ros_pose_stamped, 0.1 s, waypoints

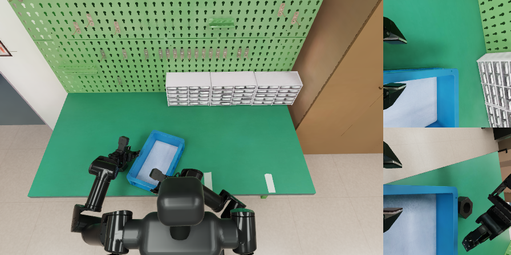R 319 169 151, 25 66 -71, 93 -36 0, 62. L 550 316 147, 71 -30 -64, -39 -92 0, 63. Camera -161 -39 1403, 57 0 -82, -1 -100 0
right_pose: {position: {x: 0.3192, y: 0.1694, z: 0.1508}, orientation: {x: -0.761, y: -0.525, z: -0.314, w: 0.216}}
right_gripper: {position: 0.0624}
left_pose: {position: {x: 0.5497, y: 0.3164, z: 0.1469}, orientation: {x: 0.889, y: -0.177, z: 0.414, w: 0.085}}
left_gripper: {position: 0.0629}

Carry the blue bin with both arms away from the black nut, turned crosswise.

right_pose: {position: {x: 0.3197, y: 0.1688, z: 0.1505}, orientation: {x: -0.757, y: -0.530, z: -0.315, w: 0.218}}
left_pose: {position: {x: 0.5562, y: 0.3055, z: 0.1483}, orientation: {x: 0.886, y: -0.191, z: 0.414, w: 0.087}}
left_gripper: {position: 0.0620}
